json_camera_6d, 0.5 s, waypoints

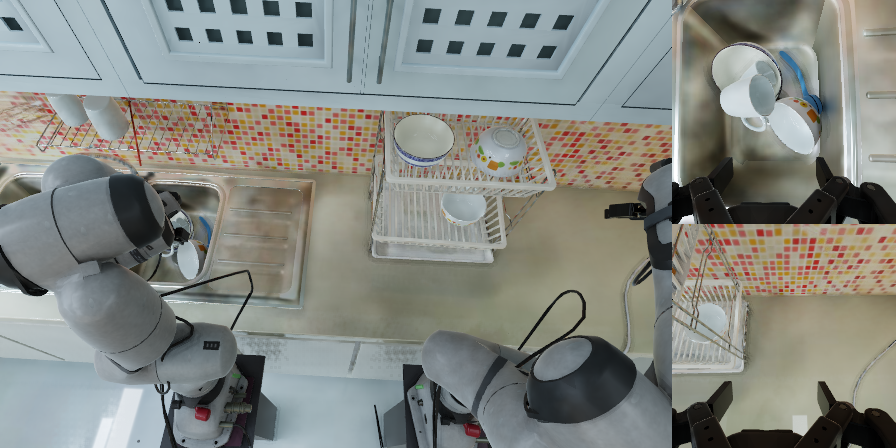R 658 -20 869, 1 5 100, 100 7 -1, 88. L -513 50 1169, -10 34 93, 99 11 7, 88. Camera 1109, 2 -52 -85
{"right": {"position": [0.658, -0.020, 0.869], "rotation": [0.069, -0.997, 0.046, 0.998, 0.068, -0.013], "gripper": 0.088}, "left": {"position": [-0.513, 0.050, 1.169], "rotation": [0.078, -0.934, 0.349, 0.992, 0.108, 0.066], "gripper": 0.088}}

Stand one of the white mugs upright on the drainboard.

{"right": {"position": [0.658, -0.020, 0.869], "rotation": [0.069, -0.997, 0.046, 0.998, 0.068, -0.013], "gripper": 0.088}, "left": {"position": [-0.543, 0.039, 1.203], "rotation": [-0.455, -0.814, 0.362, 0.890, -0.405, 0.208], "gripper": 0.088}}
